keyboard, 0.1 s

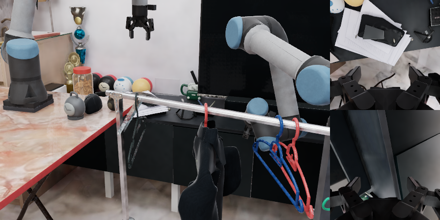R 374 603 1599, 11 55 83, -39 79 -47, 84. L -123 265 1894, -3 100 0, 87 2 -50, 85. Camera 1213, 0 32 95, 100 0 0

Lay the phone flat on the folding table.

L> a13 f6 w13 e3
